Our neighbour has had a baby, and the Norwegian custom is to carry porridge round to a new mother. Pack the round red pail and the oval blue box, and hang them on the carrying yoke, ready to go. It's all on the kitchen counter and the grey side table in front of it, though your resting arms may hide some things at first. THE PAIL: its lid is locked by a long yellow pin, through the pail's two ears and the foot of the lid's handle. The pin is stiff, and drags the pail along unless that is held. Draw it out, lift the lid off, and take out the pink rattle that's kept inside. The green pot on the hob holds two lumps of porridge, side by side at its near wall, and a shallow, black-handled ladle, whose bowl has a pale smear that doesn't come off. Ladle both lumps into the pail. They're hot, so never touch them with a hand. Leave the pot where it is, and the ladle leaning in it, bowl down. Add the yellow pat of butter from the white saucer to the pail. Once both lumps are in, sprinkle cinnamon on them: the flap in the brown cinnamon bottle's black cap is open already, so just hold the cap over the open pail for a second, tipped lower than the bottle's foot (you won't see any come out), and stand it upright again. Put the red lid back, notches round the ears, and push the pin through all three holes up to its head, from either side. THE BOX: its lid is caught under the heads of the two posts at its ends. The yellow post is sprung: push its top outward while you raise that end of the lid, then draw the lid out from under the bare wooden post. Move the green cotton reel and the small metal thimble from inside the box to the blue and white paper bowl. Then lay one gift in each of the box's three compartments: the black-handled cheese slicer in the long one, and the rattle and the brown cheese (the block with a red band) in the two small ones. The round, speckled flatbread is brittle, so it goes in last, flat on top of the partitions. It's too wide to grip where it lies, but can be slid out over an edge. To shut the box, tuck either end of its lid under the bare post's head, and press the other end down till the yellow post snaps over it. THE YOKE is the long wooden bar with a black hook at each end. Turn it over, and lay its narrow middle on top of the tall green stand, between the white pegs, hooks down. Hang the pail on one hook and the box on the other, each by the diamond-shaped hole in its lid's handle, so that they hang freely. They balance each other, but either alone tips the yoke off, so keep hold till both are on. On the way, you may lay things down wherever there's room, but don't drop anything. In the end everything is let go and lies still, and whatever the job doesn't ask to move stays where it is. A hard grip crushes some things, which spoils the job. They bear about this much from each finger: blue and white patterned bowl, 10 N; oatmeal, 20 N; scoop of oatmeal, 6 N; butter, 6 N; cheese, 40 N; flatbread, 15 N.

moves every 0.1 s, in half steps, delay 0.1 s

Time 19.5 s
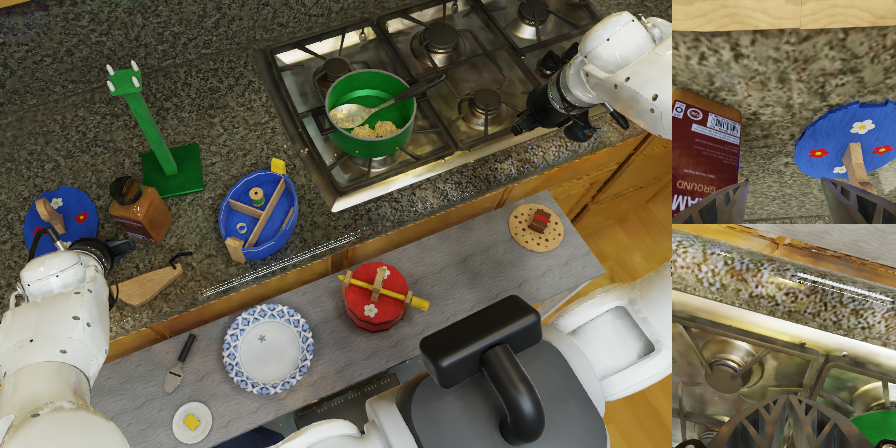C563 R589695406492593537421516441000e610597306 L391723354474579556408498460042e442621249

L640504494487502494500
L639504515487504494500
L632504545487504494500
L622506565486504493500
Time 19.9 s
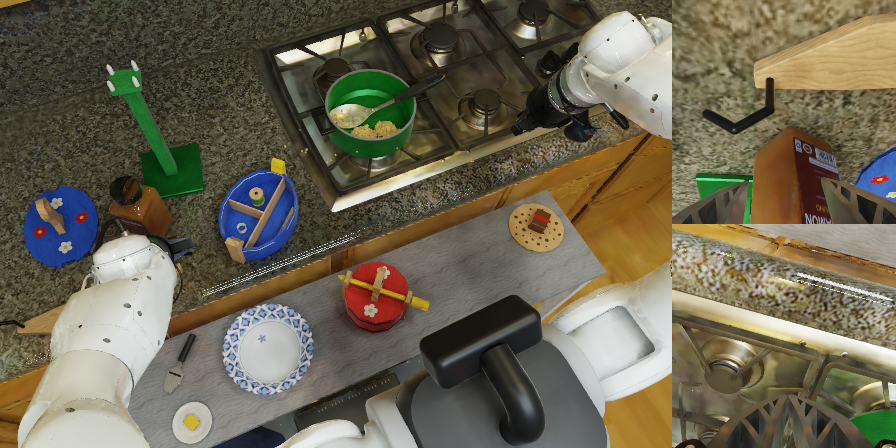C563 R589695406492593537421516441000e610597306 L418723354478584549408499460042e449614251

L612506586487504494500
L597504599488504497500
L592504604488504497500
L591504607489502495500
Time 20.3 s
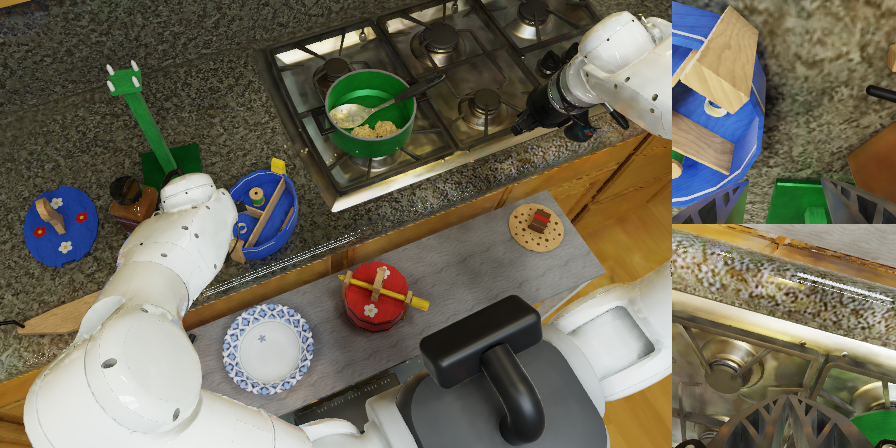C563 R589695406492593537421516441000e610597306 L440724371482589541408499461042e456611271

L579504595491502496500
L569502584493502497500
L545502559
L531500541496500498500
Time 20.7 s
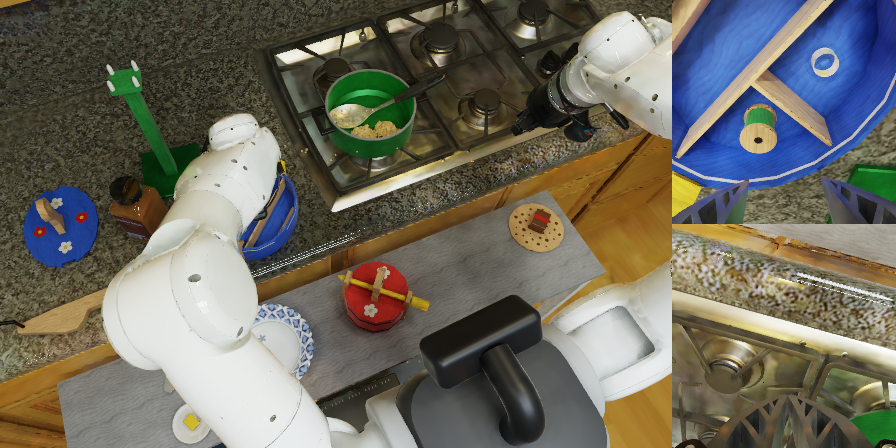C563 R589695406492593537421516441000e610597306 L455725388485592536407500462042e465614289

L512502517
L503500508
hold
hold
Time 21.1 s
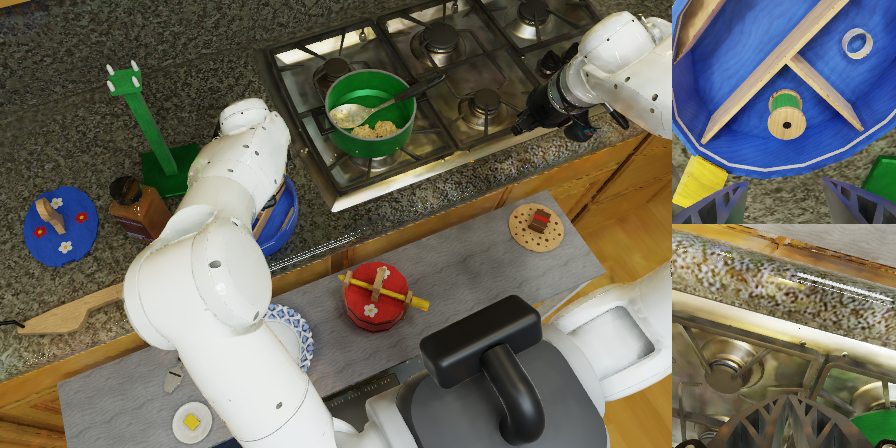C563 R589695406492593537421516441000e610597306 L458725392486593534407500462042e467617294

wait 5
L498516499
L496532498
L499548497
L501554498
L504552497
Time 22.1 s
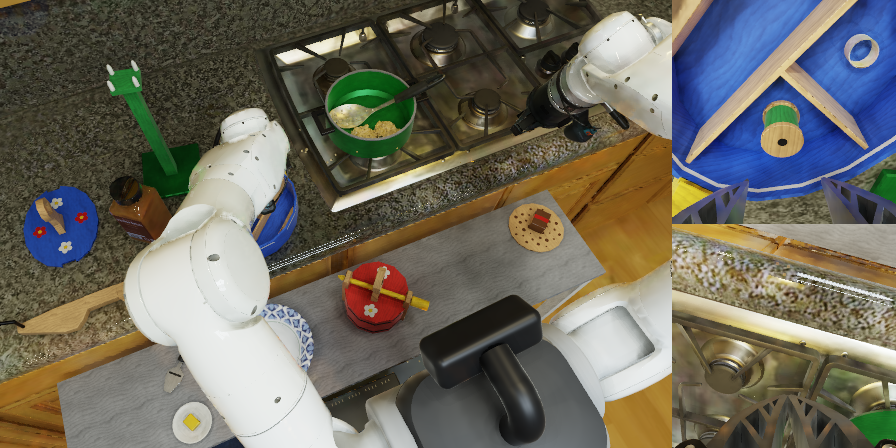C563 R589695406492593537421516441000e610597306 L457731392486593534408500462042e467619296

L504548497
L504534500
L503524499
L504510502500502500478
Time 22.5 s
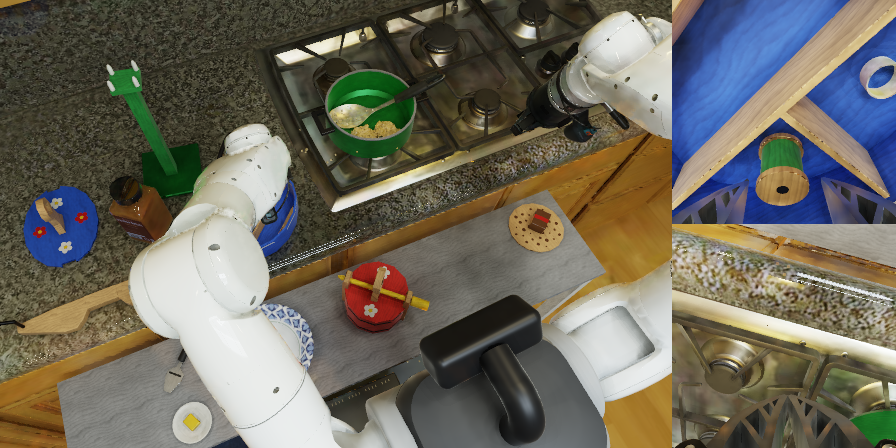C563 R589695406492593537421516441000e610597306 L457739392486593534408500462042e466623298

L502504501500502500478
L504500502502502501488
L502500501500500500492
L503500499501500498492
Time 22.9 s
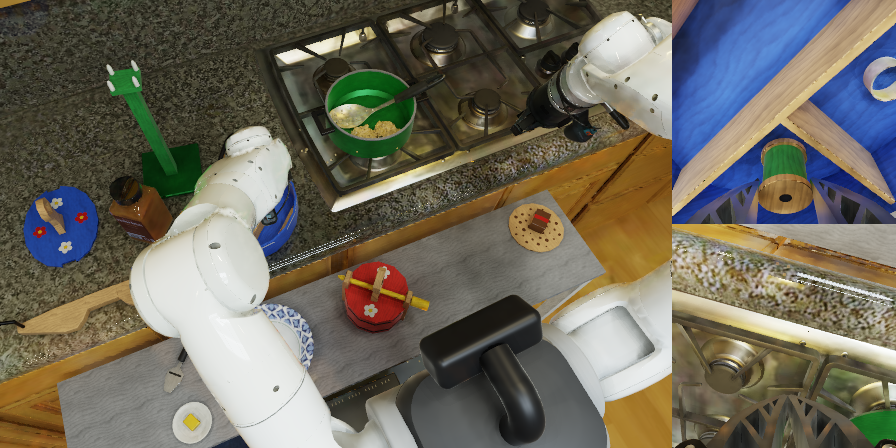C563 R589695406492593537421516441000e610597306 L457740392486593534407500462029e466623299

L502500501501500498492
hold
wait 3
L503478499
L501456498500502500490
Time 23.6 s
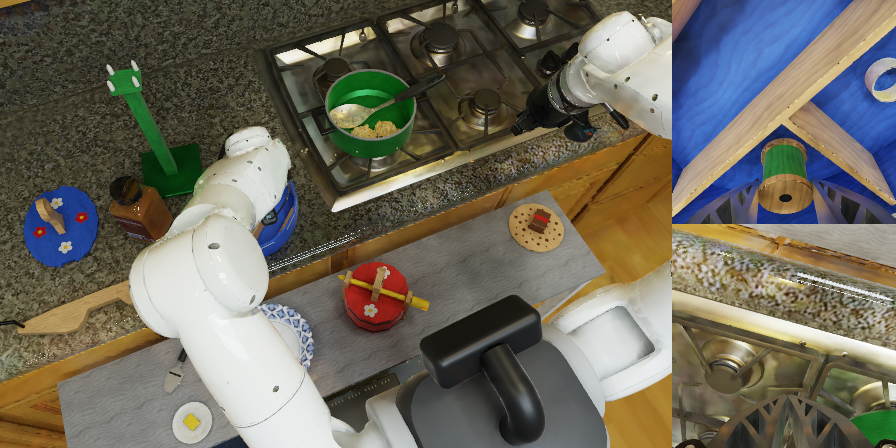C563 R589695406492593537421516441000e610597306 L457740392486593534407500462029e466622297

L501420479501514503490
L504398455502524501490
L510398423503540499490
L510410399502550501490
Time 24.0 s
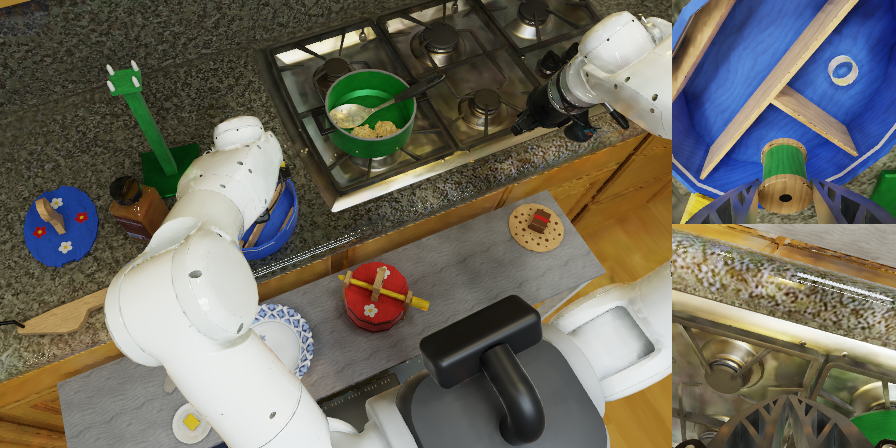C563 R589695406492593537421516441000e610597306 L458725385491593536403500476029e463615286

L516438377500558500490
L521454373501562498490
L522478364499564497490
L523488367501564498490e460534366
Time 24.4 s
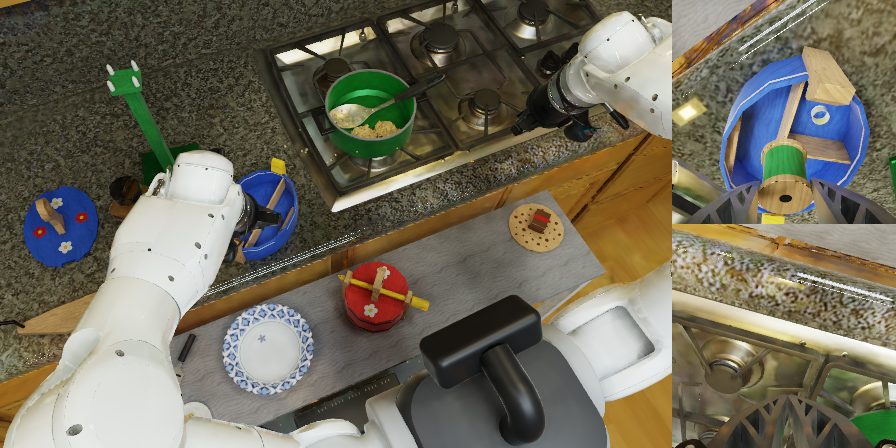C563 R589695406492593537421516441000e610597306 L461713360506593536402499520029e452612258

L523516367502564496490e476536382
L519538372501562498490
L518572382499554497490
L516588397499546497490
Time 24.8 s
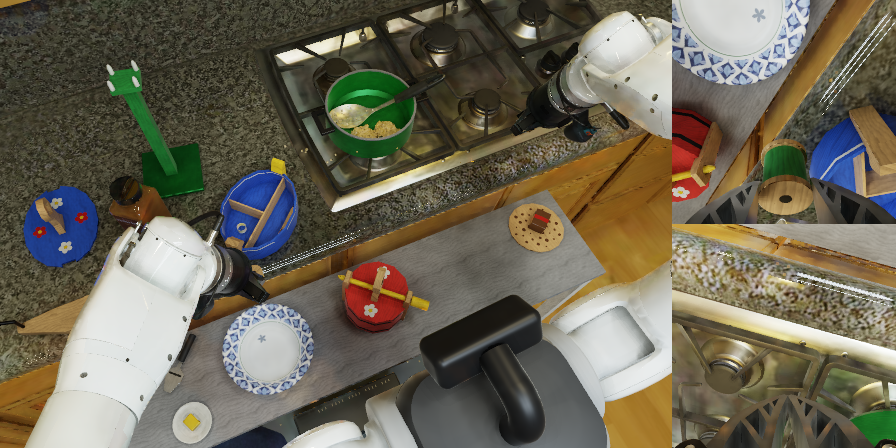C563 R589695406492593537421516441000e610597306 L465719334522593529422499562029e445620236

L515608412499538497490
L514616425499534497490
L513610435498528499490
L511600443498522499490
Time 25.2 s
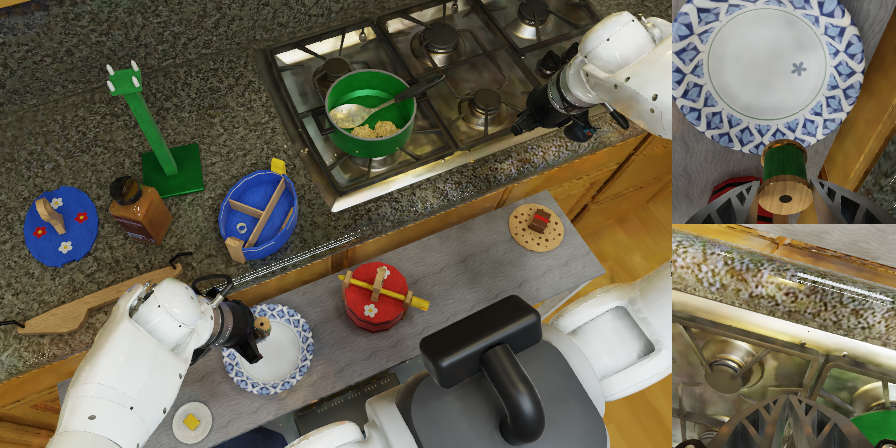C563 R589695406492593537421516441000e610597306 L467740317530593522443499582029e441627231

L509570462499516497490
L506548474497510496490
L500522491
L500506500
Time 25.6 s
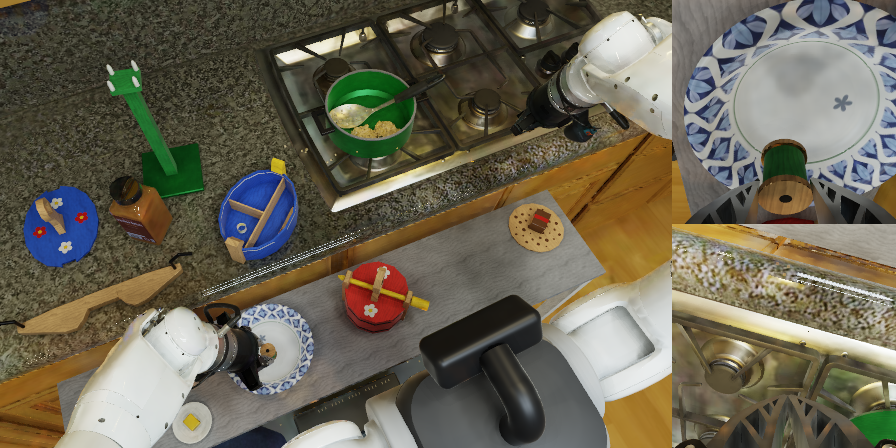C563 R589695406492593537421516441000e610597306 L468753310533593517452501588029e438632233

L500500504
L498500504
hold
L498500504
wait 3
L498514499
L495530497
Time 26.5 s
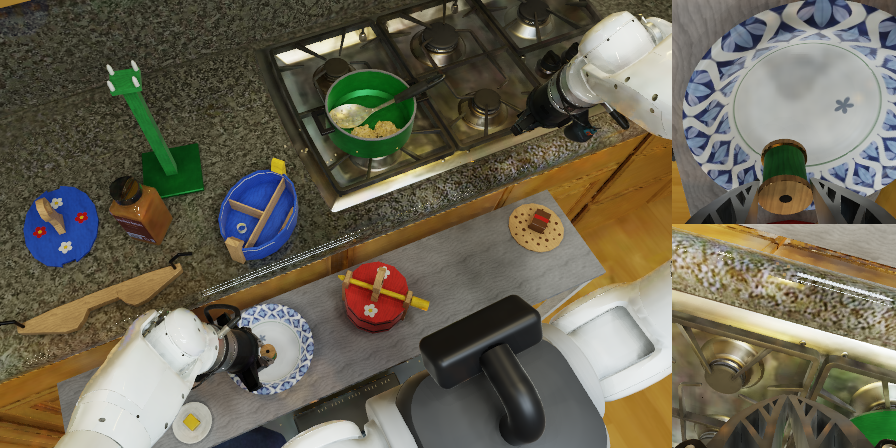C563 R589695406492593537421516441000e610597306 L468754310533593518452500588029e437633233

L497542496
L498546499
L501546498
L501544498
